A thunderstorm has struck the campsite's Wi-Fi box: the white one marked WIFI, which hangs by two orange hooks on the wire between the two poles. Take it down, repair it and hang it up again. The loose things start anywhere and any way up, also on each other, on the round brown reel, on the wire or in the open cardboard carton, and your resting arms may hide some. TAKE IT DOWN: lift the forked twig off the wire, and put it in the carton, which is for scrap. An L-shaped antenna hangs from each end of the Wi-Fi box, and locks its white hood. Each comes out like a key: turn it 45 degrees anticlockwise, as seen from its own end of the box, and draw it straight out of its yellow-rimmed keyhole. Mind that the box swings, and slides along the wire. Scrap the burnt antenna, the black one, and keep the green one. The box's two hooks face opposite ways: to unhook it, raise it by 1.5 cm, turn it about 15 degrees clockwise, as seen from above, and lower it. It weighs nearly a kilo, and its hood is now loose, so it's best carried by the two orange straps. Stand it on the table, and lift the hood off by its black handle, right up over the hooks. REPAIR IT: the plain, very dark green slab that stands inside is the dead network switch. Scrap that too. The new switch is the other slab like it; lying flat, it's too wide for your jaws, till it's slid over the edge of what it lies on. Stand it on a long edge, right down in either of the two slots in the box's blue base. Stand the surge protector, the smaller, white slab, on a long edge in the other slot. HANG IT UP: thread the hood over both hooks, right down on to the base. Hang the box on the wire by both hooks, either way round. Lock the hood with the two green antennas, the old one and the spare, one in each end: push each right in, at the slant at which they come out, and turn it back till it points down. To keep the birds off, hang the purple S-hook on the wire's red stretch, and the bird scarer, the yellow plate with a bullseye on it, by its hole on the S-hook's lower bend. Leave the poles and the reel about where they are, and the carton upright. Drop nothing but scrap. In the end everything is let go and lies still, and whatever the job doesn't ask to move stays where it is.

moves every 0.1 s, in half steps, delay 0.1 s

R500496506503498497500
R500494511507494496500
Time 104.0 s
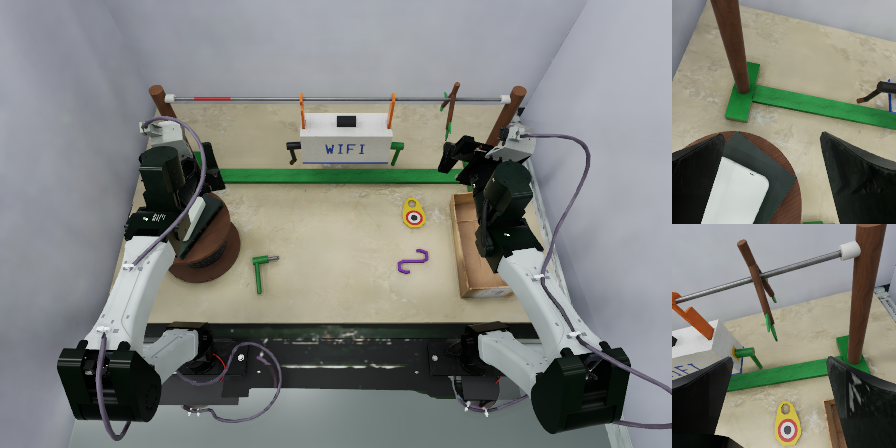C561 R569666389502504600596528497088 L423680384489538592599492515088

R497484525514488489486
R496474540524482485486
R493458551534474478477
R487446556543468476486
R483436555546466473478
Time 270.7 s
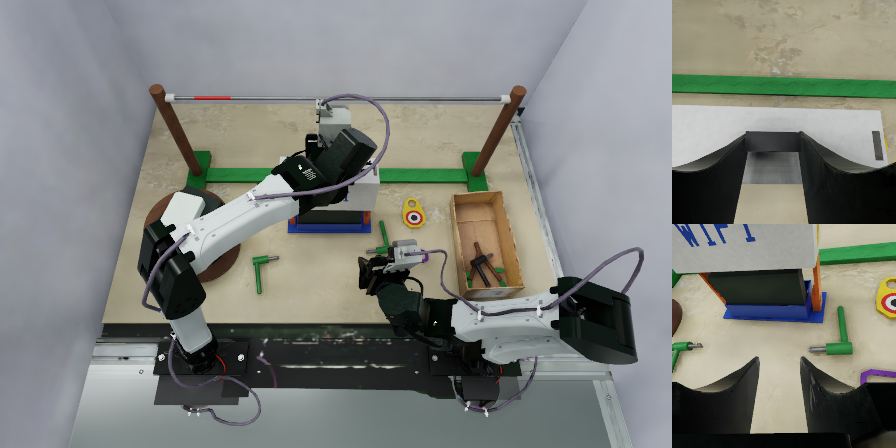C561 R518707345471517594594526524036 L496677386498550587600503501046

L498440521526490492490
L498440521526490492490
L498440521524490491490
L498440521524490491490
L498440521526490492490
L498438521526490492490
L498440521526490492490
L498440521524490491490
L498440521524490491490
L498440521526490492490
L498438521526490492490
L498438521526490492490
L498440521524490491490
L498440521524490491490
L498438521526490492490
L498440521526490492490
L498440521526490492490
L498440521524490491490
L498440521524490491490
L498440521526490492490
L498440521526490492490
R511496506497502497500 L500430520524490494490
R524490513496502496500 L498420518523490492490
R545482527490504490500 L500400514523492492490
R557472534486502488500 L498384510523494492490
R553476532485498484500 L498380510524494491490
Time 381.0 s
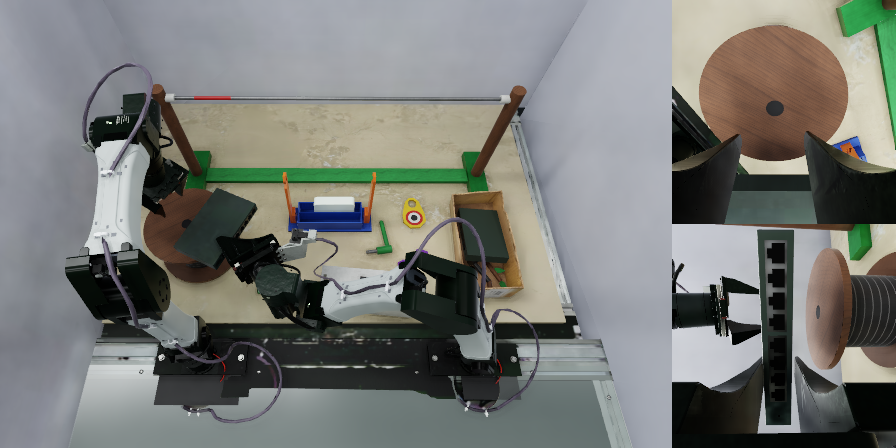C561 R443686344446504584506600499025 L410687365471594516547500588058

R503480506501504513490
R501480504501502513490
R501480504501502513490
R501480504501502513490
R501480504501502513490
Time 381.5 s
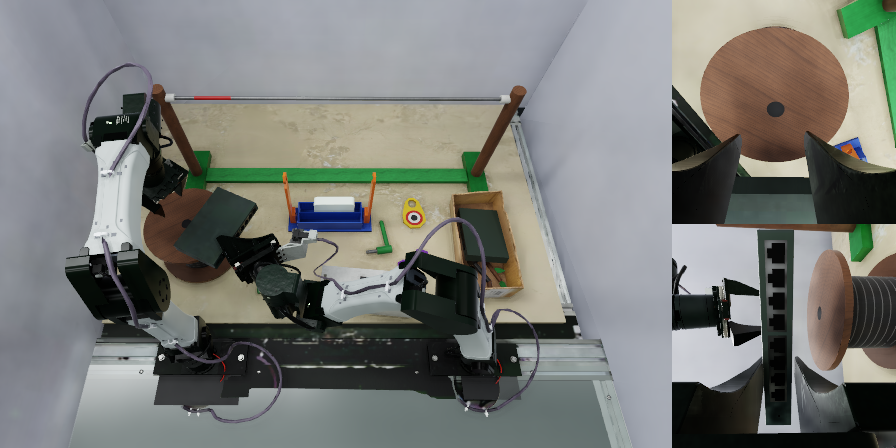C561 R443686344446504584506600499025 L410687365470594515547500588058

R501480504501502513490
R501480504501502513490
R500480503501502513490
R500484503501502513490
R500490503500502508490
R499496501
hold
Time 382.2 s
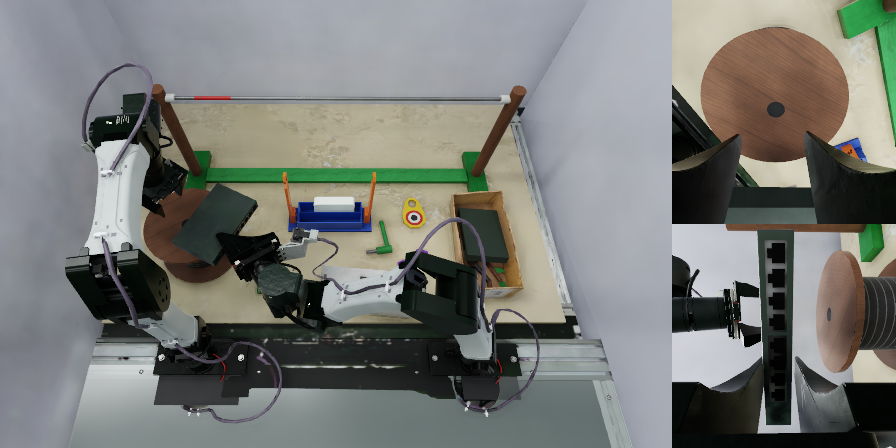C561 R443684344447501585502600500025 L410687365470594515547500588058

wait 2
R501500499501496499490
R504498499504494496490
R514496498509486486490
R526492498515480475490
R533480494521472469490
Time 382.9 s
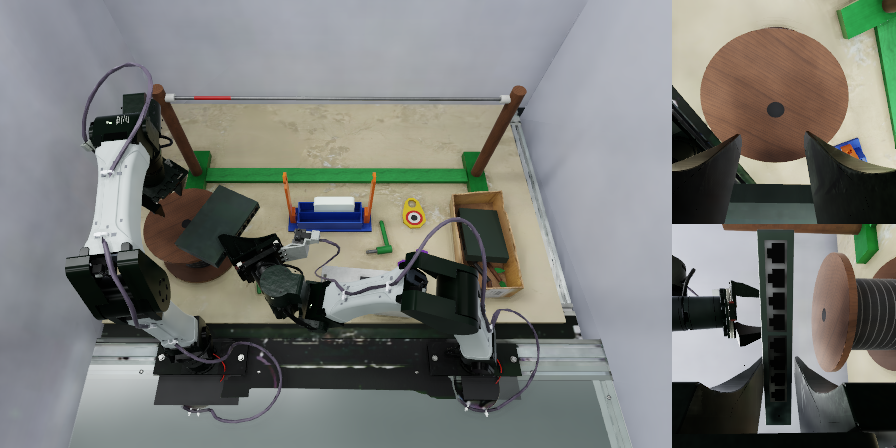C561 R445686343445502583507600502025 L410687365470594516547500588058

R537472498524470464490
R537478498526468458490
R534492492527466453490
R531506487525462448490
R530516485525462445490
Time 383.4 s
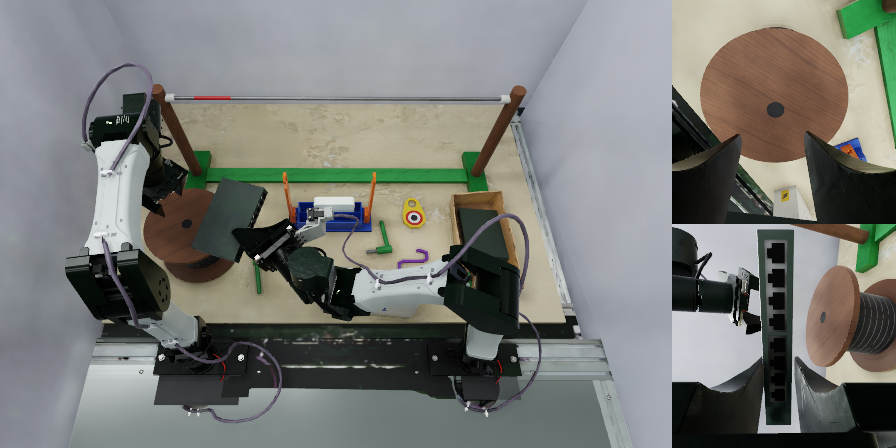C561 R454678345434503575523596517025 L410687365470594516547500588058

R533520485525460445490
R534520487525462445490
R536520485525462445490
R537518484527462447490
R537516484527460447490
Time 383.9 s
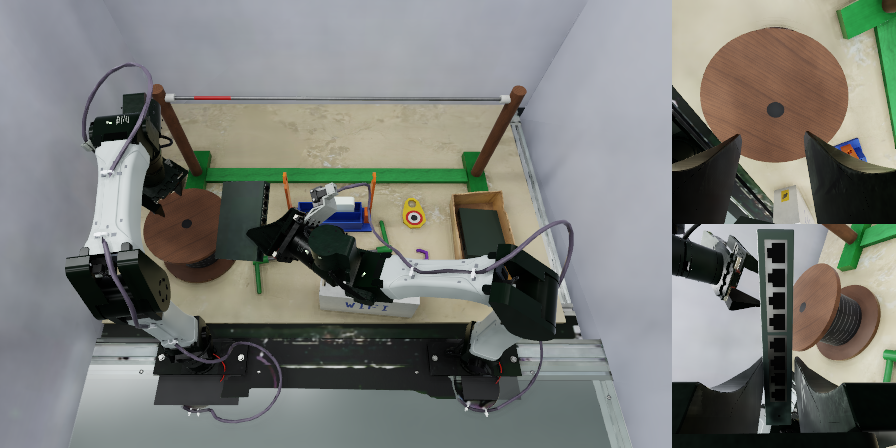C561 R461677344423513563543583536025 L410687365470594516547500588058

R537514484527460447490
R538508488525462448490
R536498491527462450490
R533486499528462454490
R532480505528460457490
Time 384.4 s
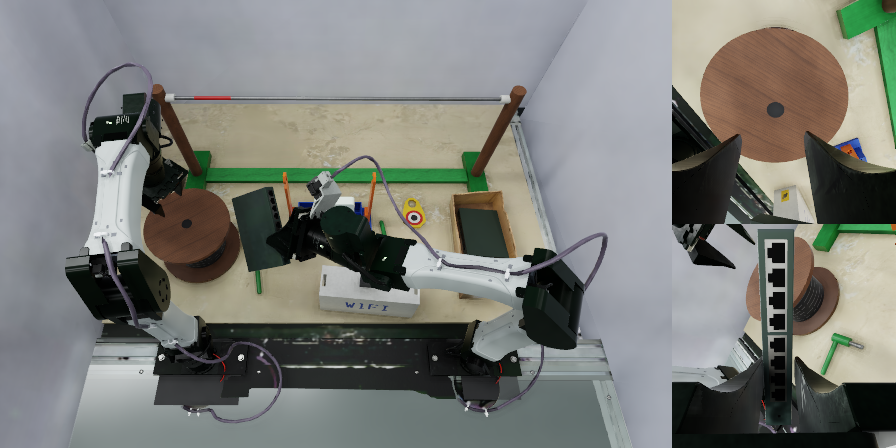C561 R470680343419530550557561554025 L410687365470594516547500588058

R535482511528460457490
R536488512528460457490
R538492511527460455490
R538496508527460455490
R538498511525460454490 L511504497503500497500
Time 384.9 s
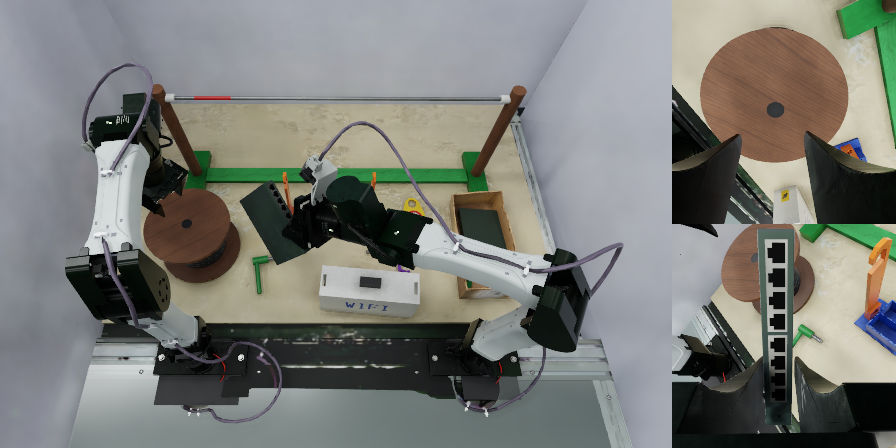C561 R477677347420543541558538572025 L410687365470594516547500588058

R538502511527460453490 L524506496507502496500
R536510512524460452490 L553512489516506488500
R532522514520462451490 L578518478523508484500
R525530509512468458490 L577512476523506481500
R525532509511470459490 L584508481530506477500
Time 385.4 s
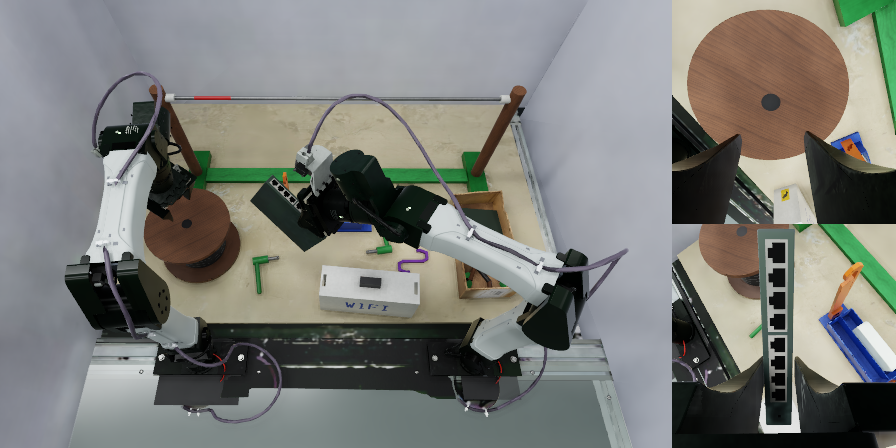C561 R484674351425555536550512586025 L417689362474594523551493586058

R527528508511470462490 L587512487532506475500
R525520509511472465490 L592524484530506474500
R525516512511472465490 L601520484532508472500
R527516511512472464490 L601518490535506470500
R527520511509472463490 L595518490532504470500
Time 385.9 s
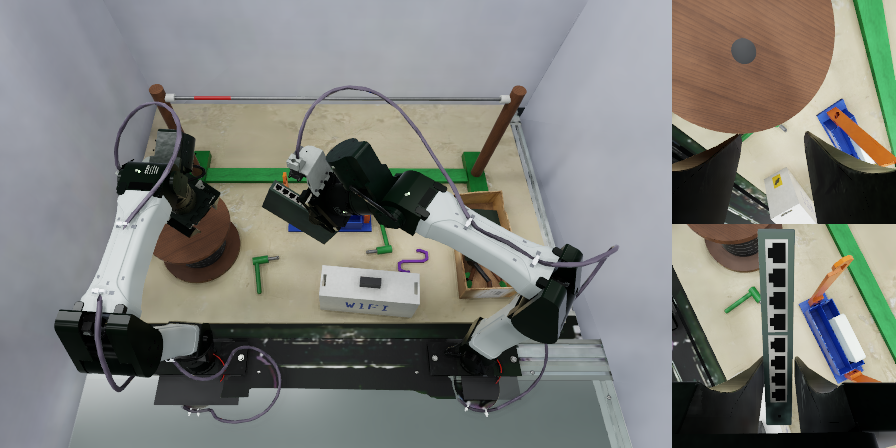C561 R489674353431564533540496592025 L432692358486591540554473580058

R531524512511472462490 L594522488532504470500
R535528516511472459490 L595522487533504468500
R534528518509474461490 L589524487532504470500
R533536526511474459490 L588522485535502470500
R534546536511474459490 L585522488535500470500
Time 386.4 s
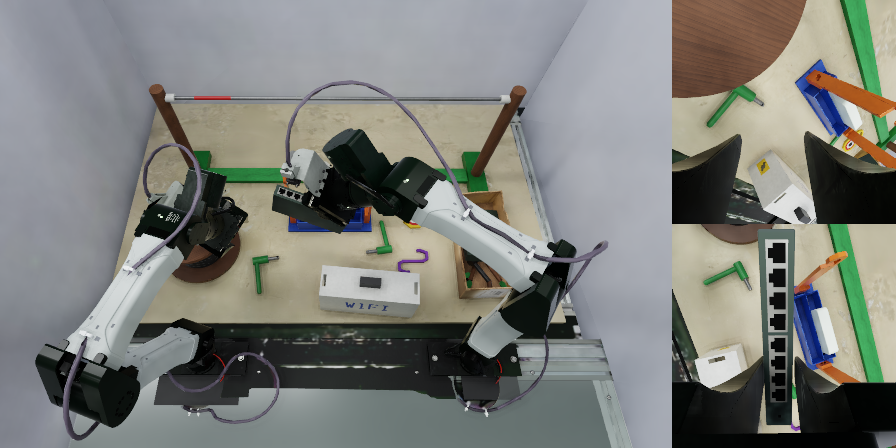C561 R493674356438572531526482595025 L449698353503583556554452569058

R534550539511476459490 L578524489535498473500
R534564550509474461490 L577524491535496473500
R531570556511474462490 L575522492536494471500
R528572559509474463490 L571520493535494473500
R524576554508476468490 L569518495535492473500
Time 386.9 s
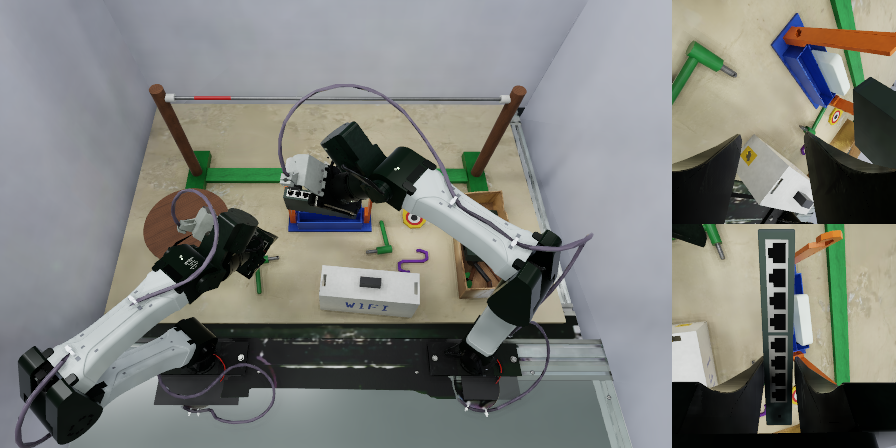C561 R498681365448579532511469595025 L466705346517571568552434555058

R519578546505478473490 L564514500535490473500
R513574540503482477490 L557510501532490472500
R511562526499486482490 L534502506523488478500
R507566519496490484490 L522498512519488482500
R505568514493492487490 L517498509516490485500
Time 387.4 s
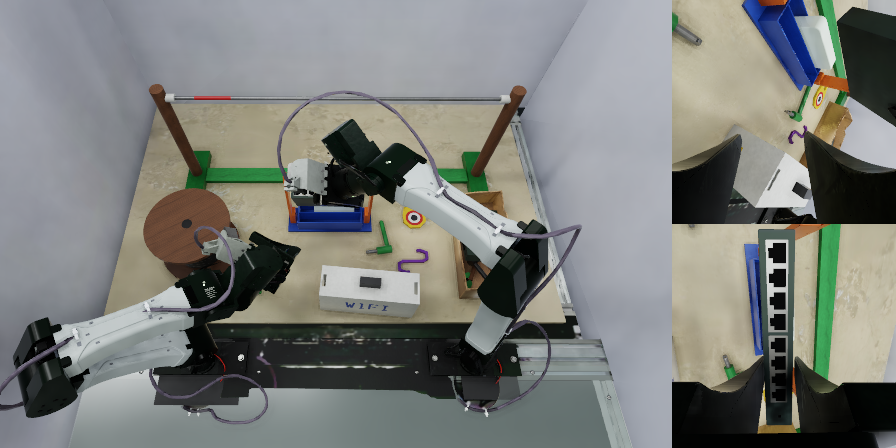C561 R499688372452581533501463593025 L476707344525557578544421544058

R507572510492494488490 L514510503512494489500
R508564509492494488490 L510514499507496493500
R506560506490494490490 L503510503506494494500
R504556504490494490490 L498508504504496496500
R506558503490496490490 L496510501
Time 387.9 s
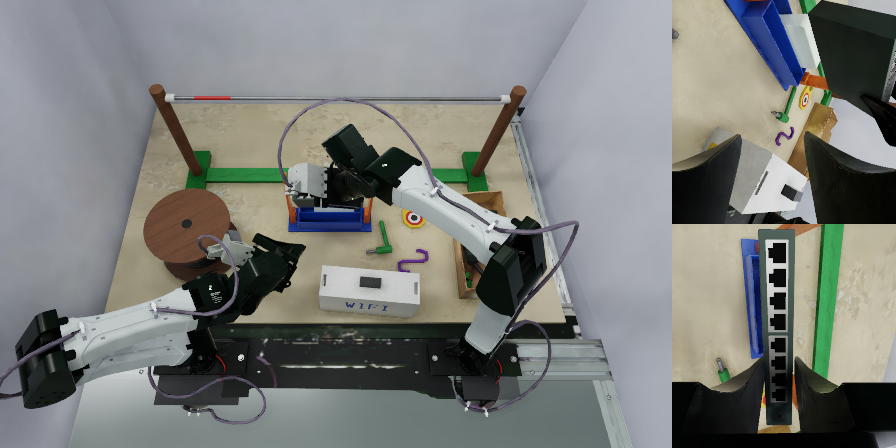C561 R500692374452581533500462593025 L479707344526552581539417541058

R507562502490496490490 L494514500
R507560499489496488490 L493514498
R508556500490496490490 L493514498
R507554502490496490490 L493514498
R508550500490496490490 L493514498
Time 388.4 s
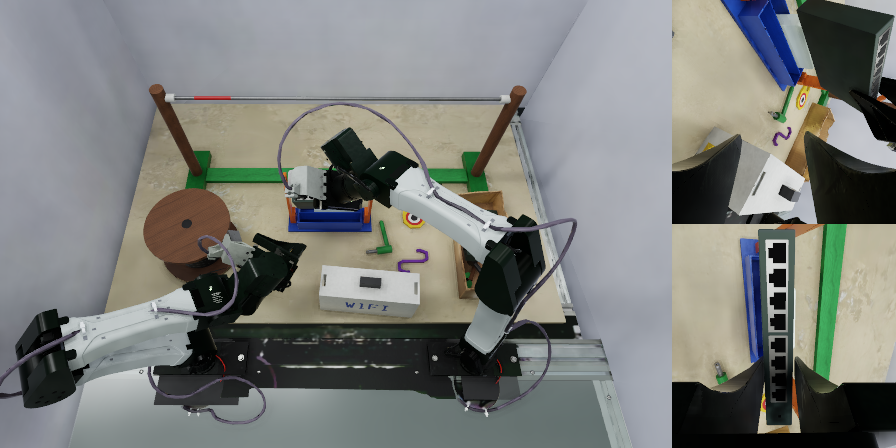C561 R499695375452581533500462592025 L479707345526552581539417540058

R510546499489496491490 L493514498
R509544497489496491490 L493514498
R510544496488496490490 L493510498
R510544493488494490490 L497502500
R510544493488494490490
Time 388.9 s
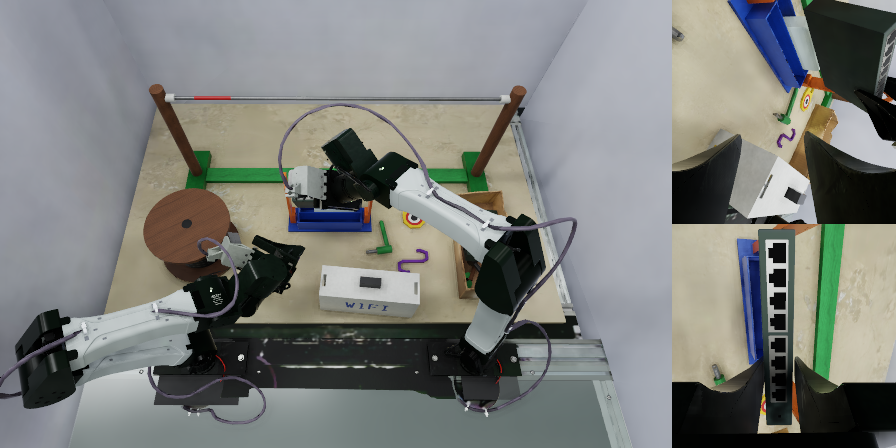C561 R499696375452581534500462592025 L478708344526552581539417541058

R510544493488494490490
R509544492488494490490
R509544492488494490490
R509544492488496490490
R509544492488496490490
R509544492488496490490
R509544492488496490490
R509544492488496490490
R509540492488496490490
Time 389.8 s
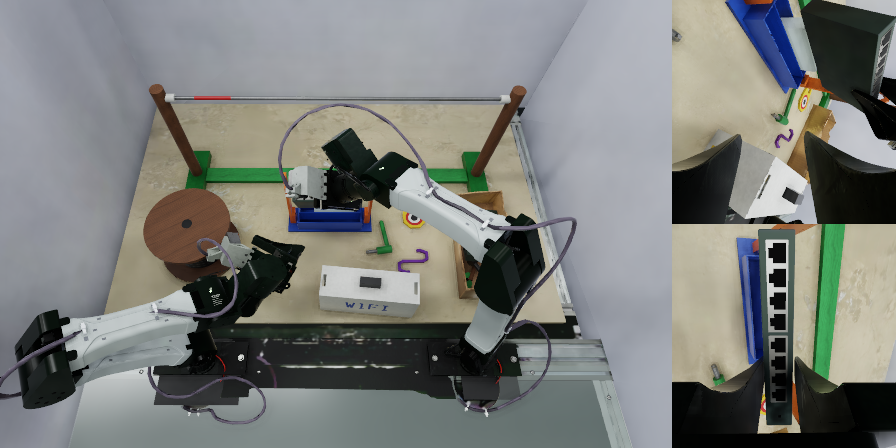C561 R499697376453582533499462593025 L478708345526552582538417540058

R509530492490496493490
R507516490493496496490
R506510489494496497490
R506510489494498497490
R507510490494498497490
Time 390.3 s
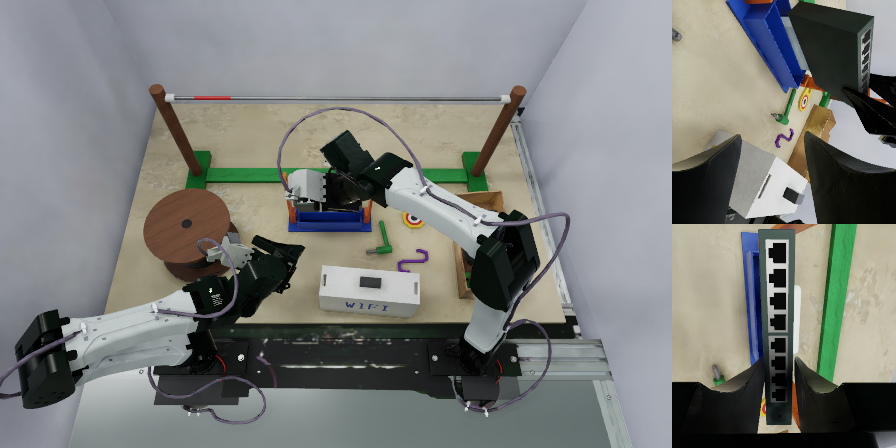C561 R499700376454583531498464593025 L478708344526552582538417540058

R507510490494498497490
R507510490494498497490
R507510490494498497490
R507510490494498497490
R507510490496498496490
R507512490494500494490
R507514490494500494490
R509522492494500494490
R509530492494500494490
R509538492494500494490
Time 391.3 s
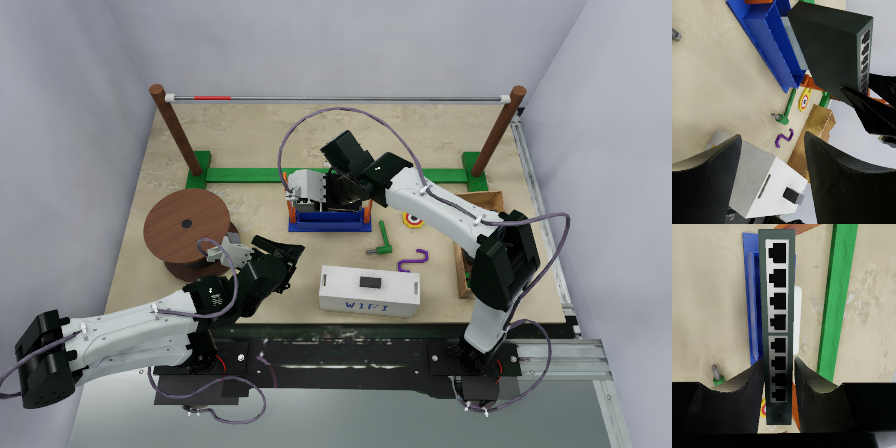C561 R499700376453583531497464593025 L478708344526552582538417540058

R510546490495502491490
R512548483493502490490
R509552478492502488490
R506552472490502487490
R506554466489504486490
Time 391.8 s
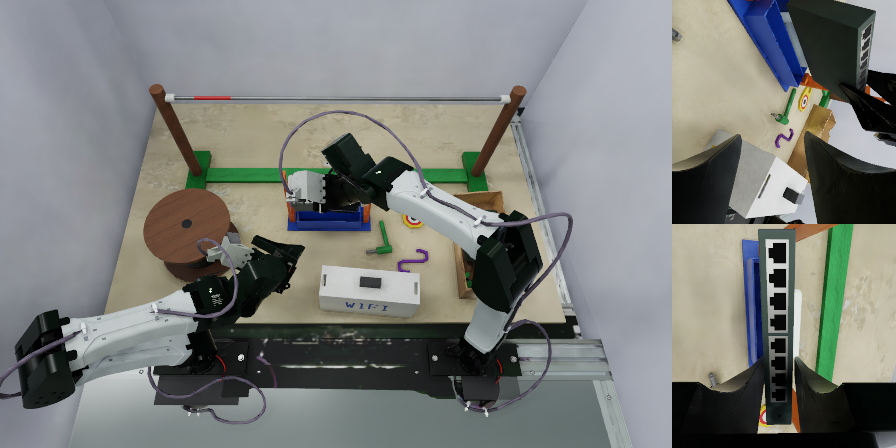C561 R498701376450580532498461592025 L478708344526552582538417540058

R507554463488504484490
R507554461488504484490
R508552459485504484490
R506542466488506487490
R498514477494506494490
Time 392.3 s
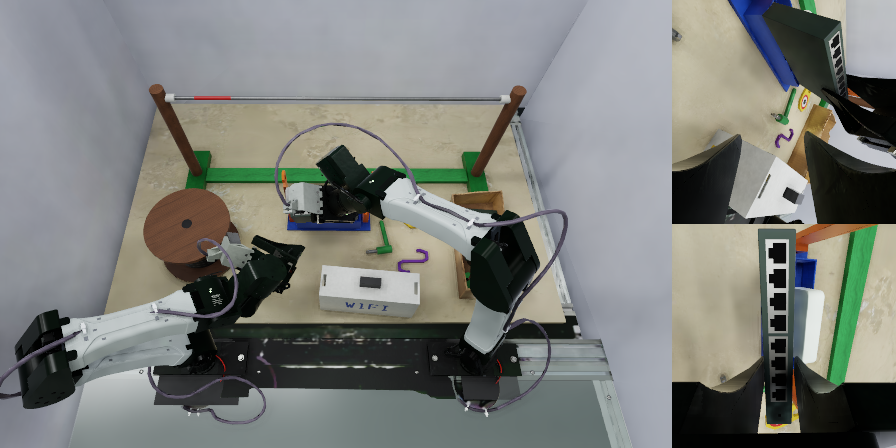C561 R497707372453584528495465594025 L478708344526552582538417540058

R499510479497506494490
R502508484497506494490
R503508489497506494490
R504506490497506494490
R506506492500504494490
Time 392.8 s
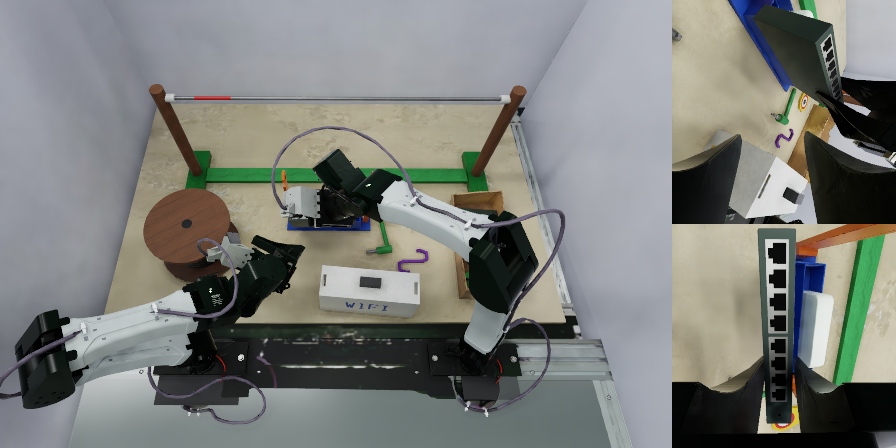C561 R496707370453584528495466594025 L478708344526552582538417540058

R506506492500504494490
R506506492500504494490
R506506492499504493490
R506506492499504493490
R506506492499504493490
R506506492499504493490
R506506492500504494490
R507506493499504496490
R507506496499504496490
R507506496497504497490
R507506496499504496490
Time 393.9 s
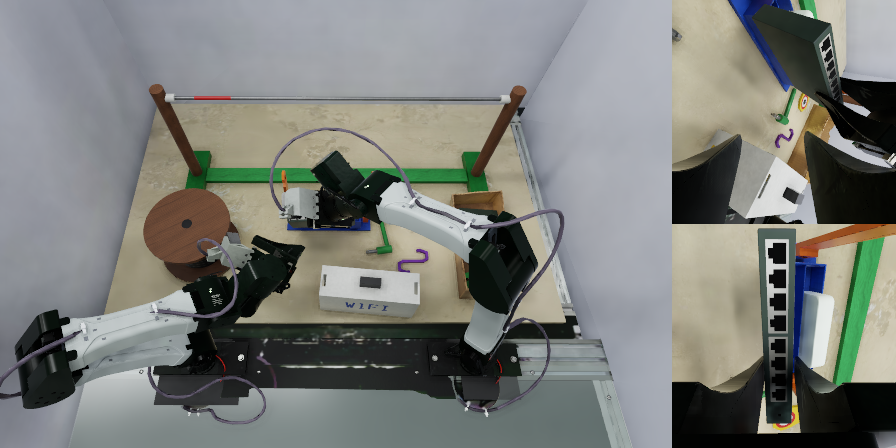C561 R496707370454584528496466594025 L478708344526552582538417540058

R507506496499504496490
R509506497
R509506497
R509506497
R509506497
R509506497
R509506497
R509504497
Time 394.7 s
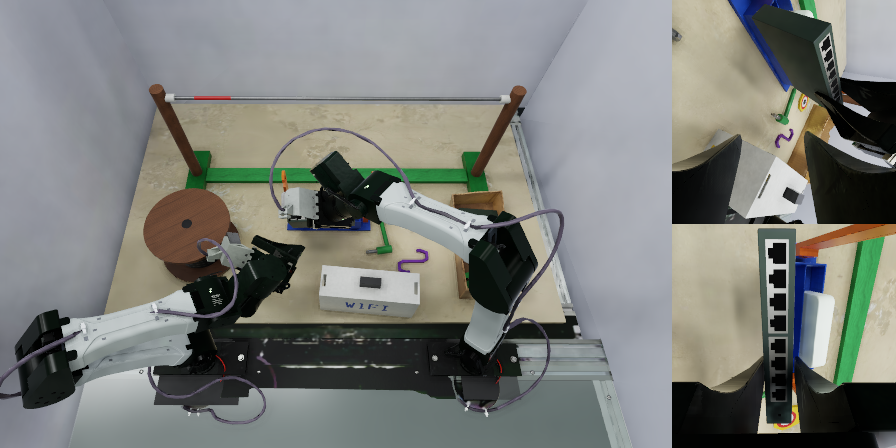C561 R496707369454584529496466594025 L478708344526552582538417540058

R509506497
R509506497
R509504495
R509504495
R509502489
R510500485
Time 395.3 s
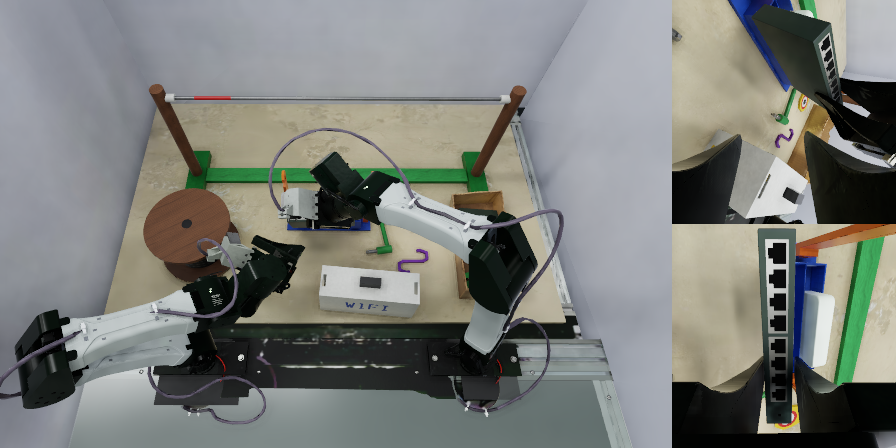C561 R495707369455584529497466594025 L478708344526552582538417540058

R509498483
R510498482
R510498485
R512498486
R512496489
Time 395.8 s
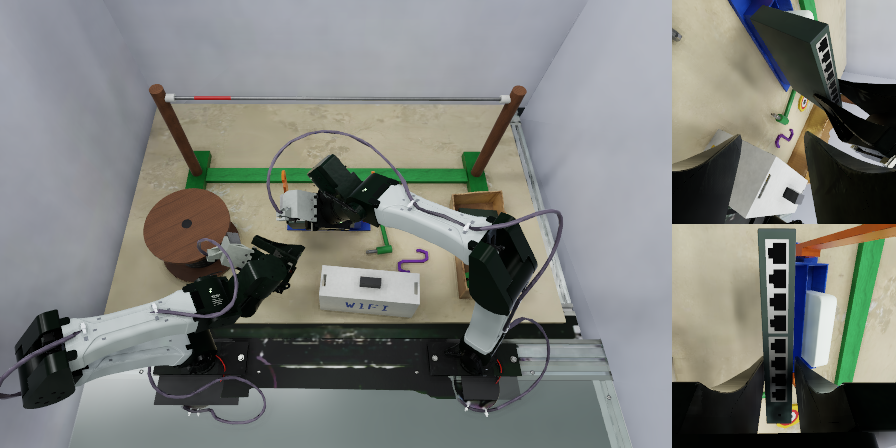C561 R495708368456584530497465594025 L478708344526552582538417540058

R512496489
R512496489
R512496489
R512496489
R512496489
R510496490
R506496494
R496488501
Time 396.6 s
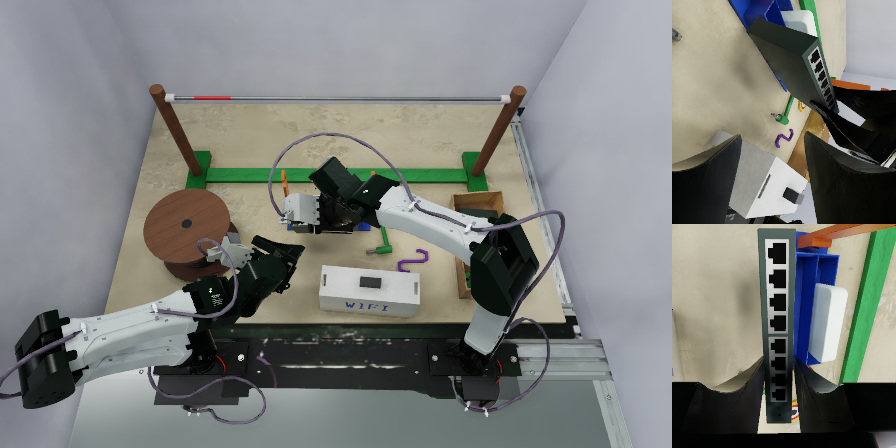C561 R499710365460588526495469595025 L478708344526552582538417540058

R481476512505498511490
R477472516507498513490
R476472518507498513490
R476472518507498513490
R476470518508498514490
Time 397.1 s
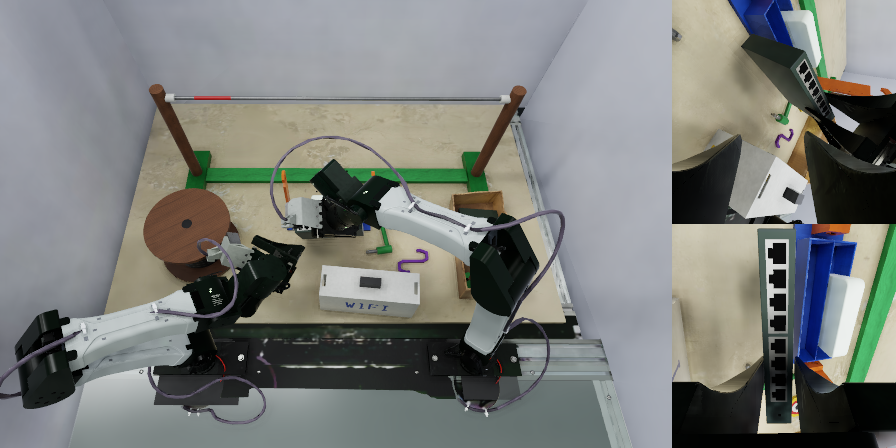C561 R500711364462589525495471595025 L478708344526552582538417540058

R473470518508498514490
R473470518508498514490
R473470518508498514490
R473470518508498514490
R473470518508498514490
R474470519508498514490
R474470519510500513490
R476472518510500513490
R478474515508498512490
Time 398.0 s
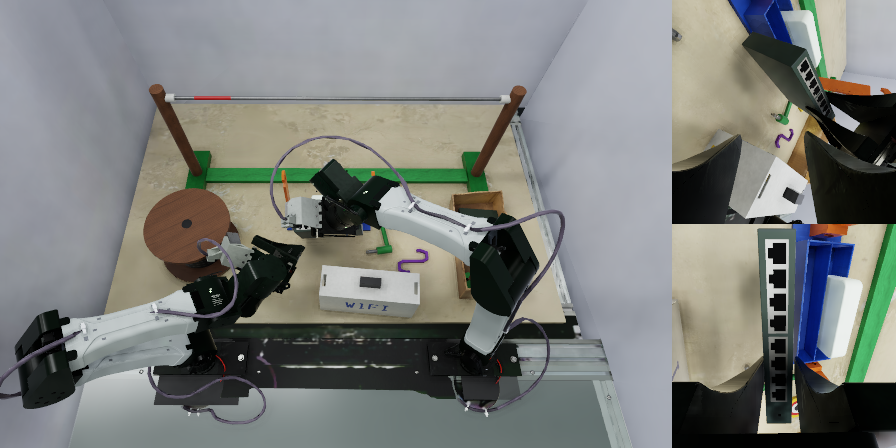C561 R499711365461588526495470595025 L478708344526552582538417540058

R481474515507500510490
R483476514507500510490
R483476517504500510490
R484478521500500511490
R484480529491500511490
R484486535481500509490
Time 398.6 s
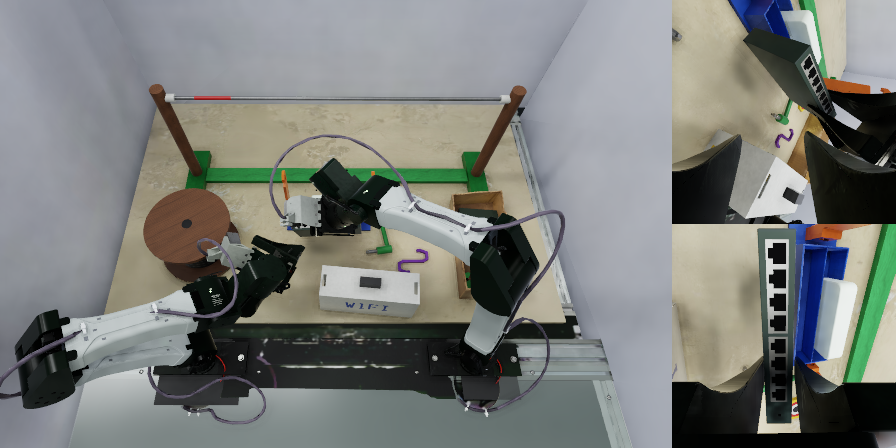C561 R498709366459587526496469595025 L478708344526552582538417540058

R489498541472500508490
R493516537463498505490
R499528525458496502490
R501528518456494500490
R507536513459494503490
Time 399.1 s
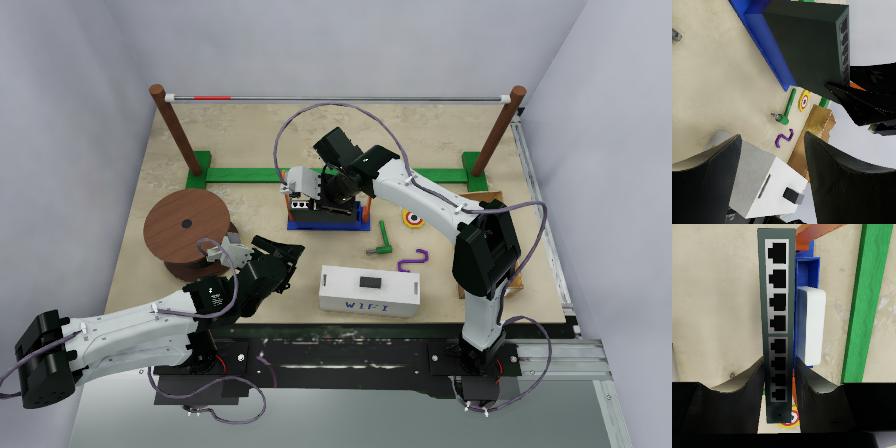C561 R496706376454587515501484599025 L478708344526552582538417540058

R513542507462494503490
R516550499469494508490
R517552495474492505490
R514558492477492505490
R514564492482492504490
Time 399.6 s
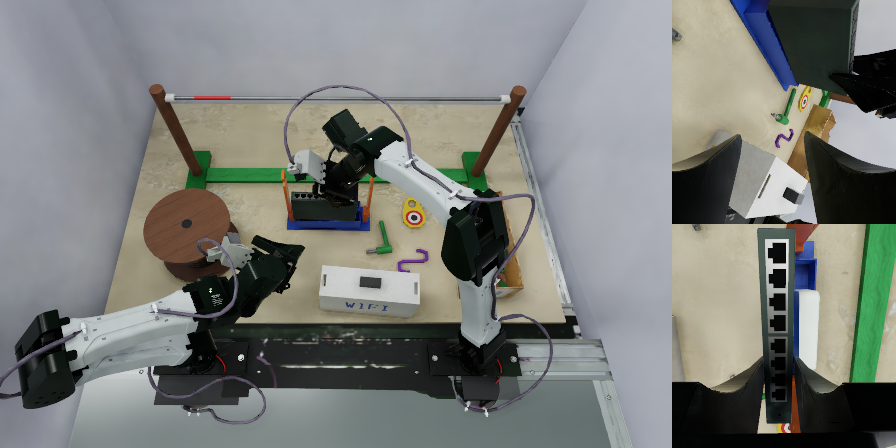C561 R498706380448585506503495600025 L478708344526552582538417540058

R516572490483492502490
R516576490483492500490
R521574491483492497490
R524578491485494493490
R524580491486494491490
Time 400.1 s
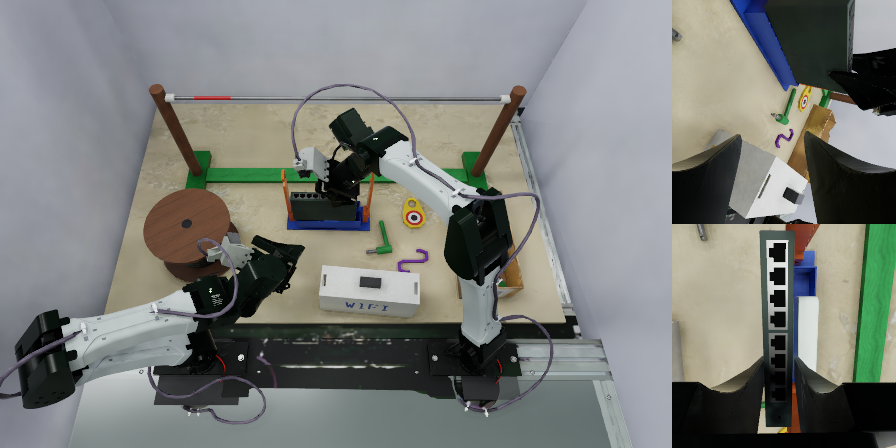C561 R497707380442582503502497600025 L478708344526552582538417540058

R524580491488494490490
R524580491486494488490
R524580491486494486490
R524580491486494486490
R524580491486494486490
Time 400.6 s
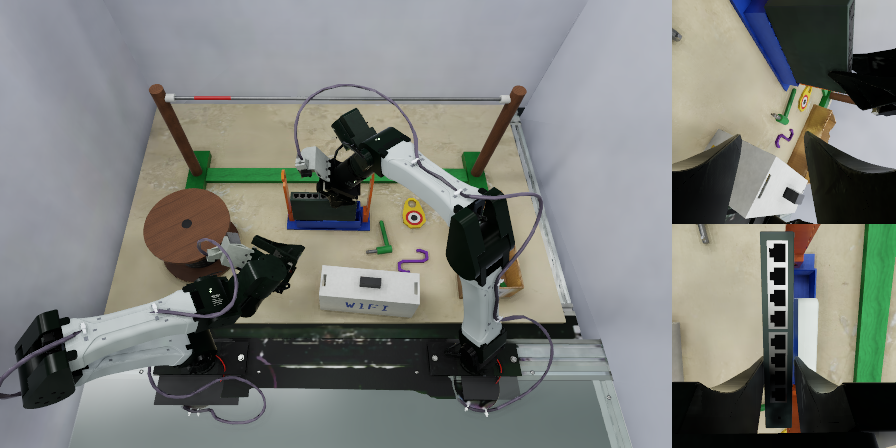C561 R497707380441581503501497600025 L478708344526552582538417540058

R524580491486494486490
R524580491486494486490
R524580491486494486490
R524574491488494487490
R521568491488494487490
R517550492489496488490
R514532495492496491490
R510510496494498494490
R506490497496500496490
R504474493506500494490
R503460489511500495490
R503456483526498492490
R505446473536496491490
R508452470538496491490
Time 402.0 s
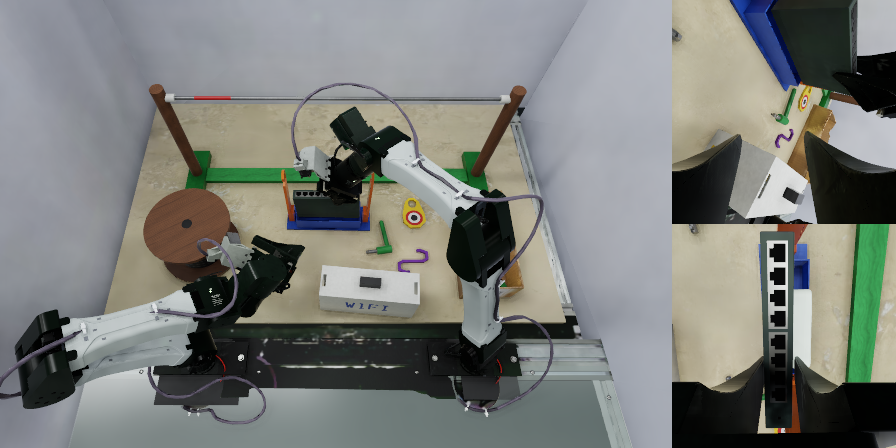C561 R499704379447584511503489599025 L478708344526552582538417540058

R508464479537496492490
R501486499528496495490
R500506511520498498490
R497512514514498500490
R494510511510496502490
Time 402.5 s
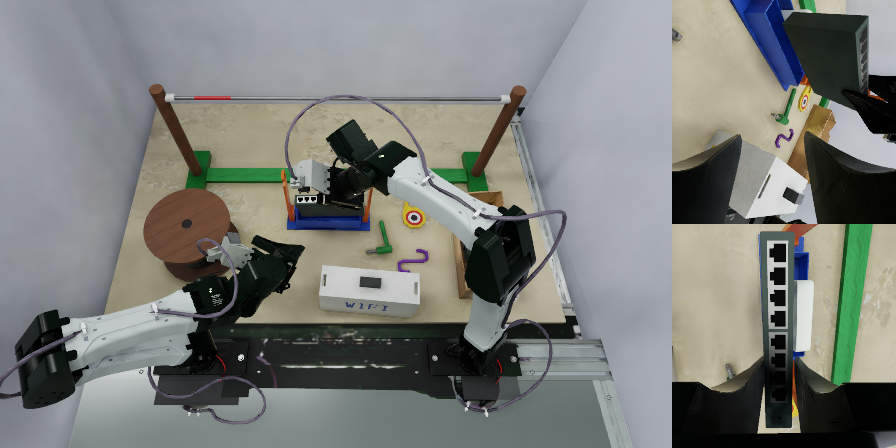C561 R501701376451585522501476597025 L478708344526552582538417540058

R491502508508496503490
R488494508508494506490
R490494507508494506490
R490496504507494504490
R491494503506494503490
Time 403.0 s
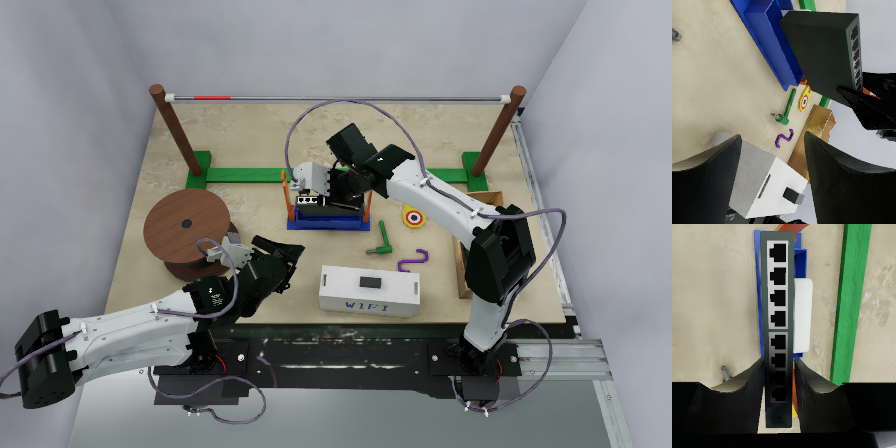C561 R501702376452584523501475597025 L478708344526552582538417540058

R491492503506496506490
R491492503506496506490
R491492503506496506490
R491492503504496504490
R491492503504496504490
R493492501504496504490
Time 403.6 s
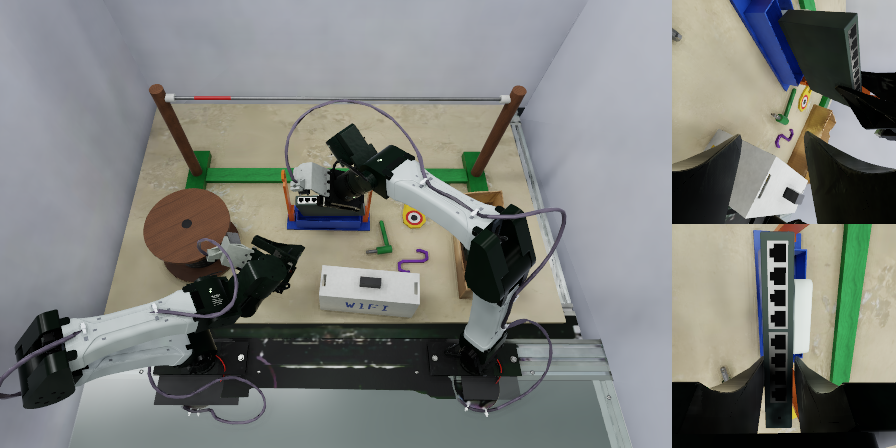C561 R500702377451584523501474597025 L478708344526552582538417540058

R493492501504496504490
R493492501504496504490
R493492501504496504490
R494492500504496504490
R494492500503496503490
R494492500
R494490500
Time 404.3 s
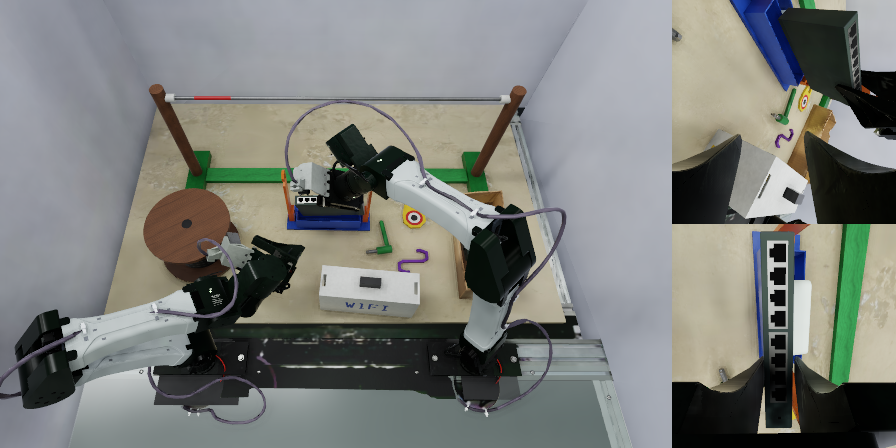C561 R500703377451584523501473596025 L478708344526552582538417540058

R494490500
R494490500
R494490500
R494490500
R494490500
R496490498
R496492498
R496492498
R496492498
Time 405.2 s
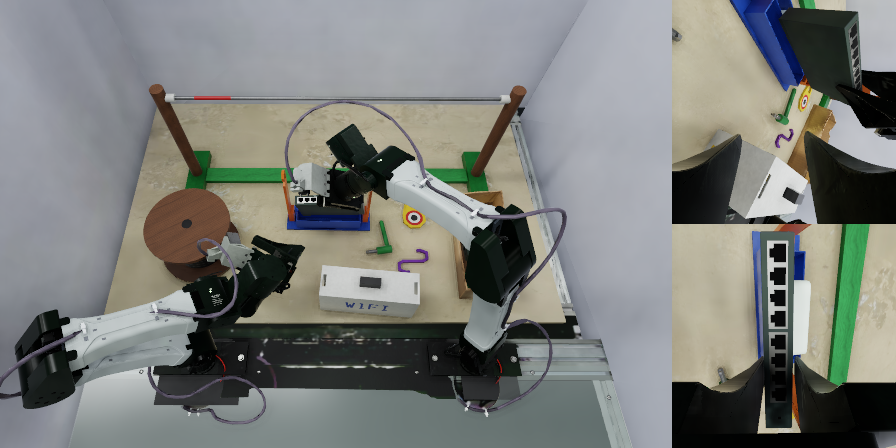C561 R500702377451584524500473596025 L478708344526552582538417540058

R496494498
R496494498
R496494498
R496496498
R496500498
R496506498
R496512498500496503490
R494520497
R496528496
R494530494497496503490
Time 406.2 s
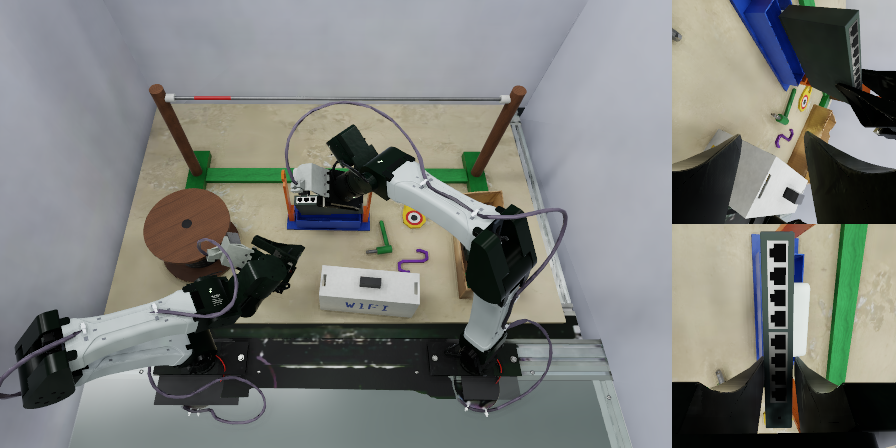C561 R500703377450583524499472596025 L478708344526552582538417540058

R492528491
R486522488
R482518487
R483512488
R485514487
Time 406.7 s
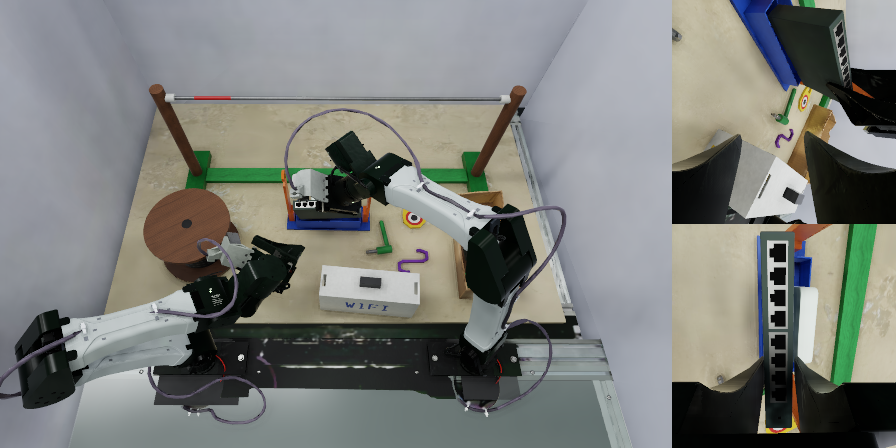C561 R498706376448583523497472596025 L478708344526552582538417540058

R486518488497502503490
R489520488
R490524487494502503490
R489524488493502504490
R490524487491502503490
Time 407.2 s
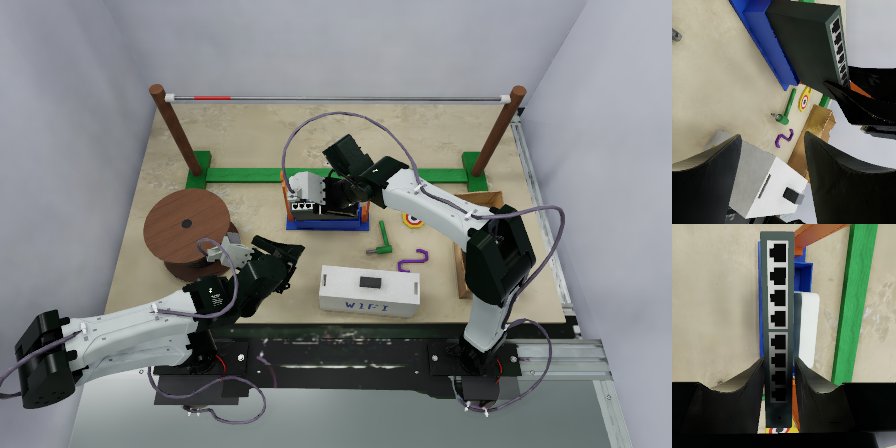C561 R497707376448582523497471596025 L478708344526552582538417540058

R492524488491502503490
R492522488491500503490
R492522488491500503490
R492520488491500503490
R492520488491500503490
R492520488491500503490
R492520488491500503490
R492520488491500503490
R492518488493500501490
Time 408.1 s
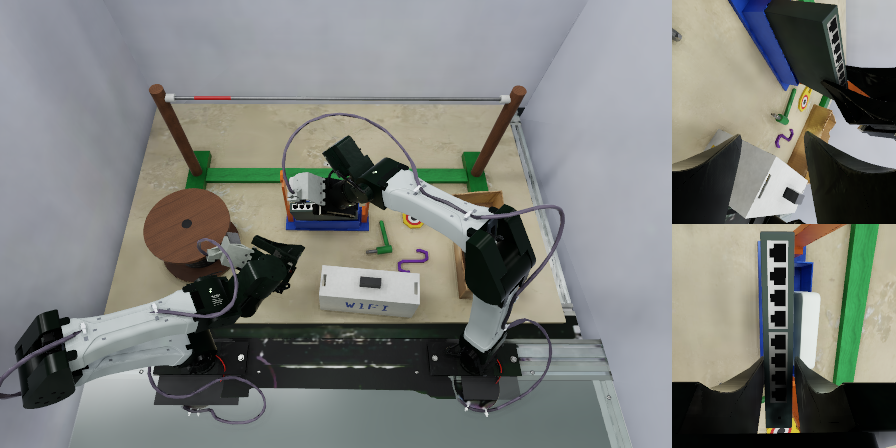C561 R497708375447582524498471596025 L478708344526552582538417540058

R492516488493500501490
R493516490494500500490
R496514490
R496514490
R497514491
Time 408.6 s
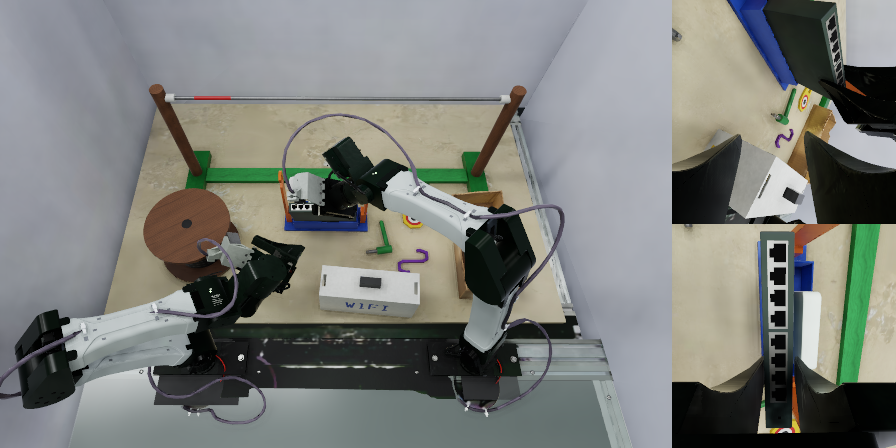C561 R496708375447581523500472596025 L478708344526552582538417540058

R497514491
R497514491
R497514491
R497514491
R497514491
R499512493
R500512494
R503512494
R503512494
